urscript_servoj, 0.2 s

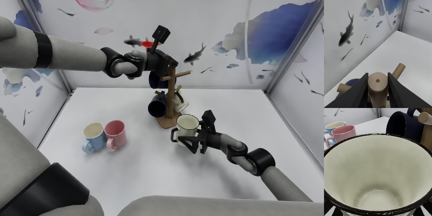R joints 21 41 -13 -131 18 15 -36, 444 -15 99, 44 86 -24, 87 -48 -12, 77. L joints 43 150 62 -116 119 -11 -11, 605 42 302, 60 -73 -33, -77 -64 0, 25. Torso joints 601. Base. Camera 66 65 592, 72 2 -70, 4 -100 1
servoj([0.3602, 0.7166, -0.2258, -2.2872, 0.3217, 0.2669, -0.6355]) # right
rq_move(38) # right
servoj([0.7573, 2.6096, 1.0841, -2.0239, 2.0818, -0.1952, -0.1889]) # left
rq_move(185) # left
set_torso([0.601])
set_base([0.000, 0.000, 0.0000])

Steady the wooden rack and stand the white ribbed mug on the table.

servoj([0.3904, 0.6922, -0.2797, -2.2487, 0.2112, 0.1829, -0.5912]) # right
rq_move(152) # right
rq_move(255) # left
set_base([0.000, 0.000, -0.0006])
